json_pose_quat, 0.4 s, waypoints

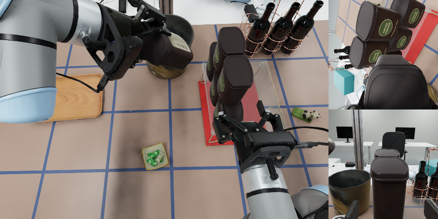R 419 -176 325, 98 1 -19, 2 -100 1, 88. L 524 23 424, 35 -62 -70, -35 61 -71, 71. Camera 183 1 804, 42 3 -91, -1 -100 -4
{"right": {"position": [0.419, -0.176, 0.325], "rotation": [0.002, -0.770, -0.009, -0.638], "gripper": 0.088}, "left": {"position": [0.524, 0.023, 0.424], "rotation": [0.099, -0.236, 0.892, -0.373], "gripper": 0.071}}

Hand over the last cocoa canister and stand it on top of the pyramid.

{"right": {"position": [0.437, -0.133, 0.408], "rotation": [-0.035, -0.752, -0.143, -0.642]}, "left": {"rotation": [0.098, -0.236, 0.892, -0.373], "gripper": 0.031}}
